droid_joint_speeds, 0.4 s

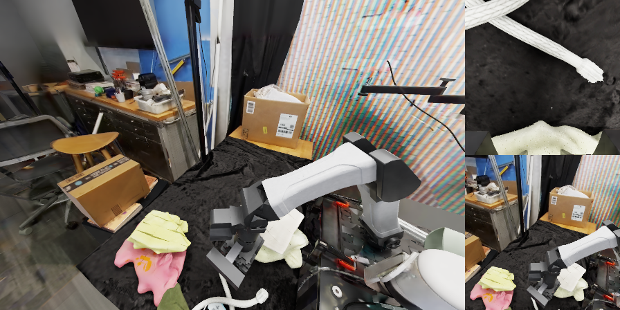R joints 41 124 92 -55 3 -47, 321 230 35, 8 1 -100, 100 -2 8, 36. Camera 233 469 548, 46 -68 -57, -81 -58 4

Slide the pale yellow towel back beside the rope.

[0.00, 0.01, 0.01, 0.00, 0.00, 0.00, 1.00]
